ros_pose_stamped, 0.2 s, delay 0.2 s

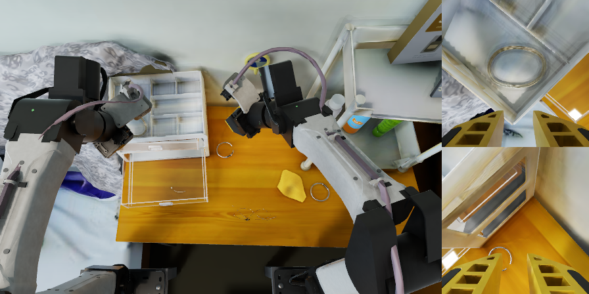R 386 -43 140, 37 52 -77, 75 -65 -8, 21. L 325 217 203, 36 -1 -93, -70 -66 -27, 24. Camera 65 -4 776, 35 0 -94, -1 -100 0
right_pose: {position: {x: 0.3859, y: -0.0426, z: 0.1401}, orientation: {x: -0.861, y: -0.378, z: -0.294, w: 0.175}}
right_gripper: {position: 0.0206}
left_pose: {position: {x: 0.3247, y: 0.2165, z: 0.2029}, orientation: {x: -0.895, y: 0.407, z: -0.170, w: 0.073}}
left_gripper: {position: 0.0238}

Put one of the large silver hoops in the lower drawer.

right_pose: {position: {x: 0.3730, y: -0.0331, z: 0.0838}, orientation: {x: -0.781, y: -0.486, z: -0.315, w: 0.234}}
right_gripper: {position: 0.0216}
left_pose: {position: {x: 0.3661, y: 0.2187, z: 0.2089}, orientation: {x: -0.842, y: 0.517, z: -0.138, w: 0.066}}
left_gripper: {position: 0.0207}
